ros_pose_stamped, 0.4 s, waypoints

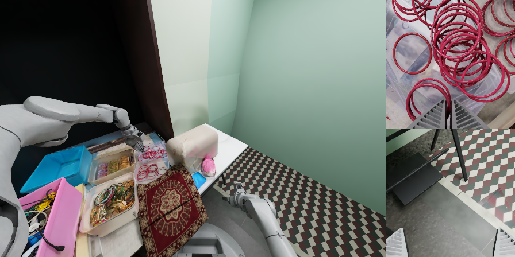R 430 -236 -200, 48 -2 -88, 0 -100 2, 119. L 633 429 70, 17 -5 -98, -94 29 -18, 5. Base. Camera 48 26 651, 84 2 -55, 1 -100 -2
right_pose: {position: {x: 0.4296, y: -0.2362, z: -0.1996}, orientation: {x: 0.969, y: 0.003, z: 0.249, w: 0.010}}
right_gripper: {position: 0.1189}
left_pose: {position: {x: 0.6329, y: 0.4293, z: 0.0698}, orientation: {x: -0.592, y: 0.801, z: -0.072, w: 0.052}}
left_gripper: {position: 0.0052}
base: {forward: 0.0000, left: 0.0000, turn_left: 0.000}

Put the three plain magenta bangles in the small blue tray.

right_pose: {position: {x: 0.4293, y: -0.2362, z: -0.1998}, orientation: {x: 0.969, y: 0.003, z: 0.249, w: 0.010}}
left_pose: {position: {x: 0.6338, y: 0.4290, z: 0.1290}, orientation: {x: -0.592, y: 0.801, z: -0.072, w: 0.052}}
left_gripper: {position: 0.0017}
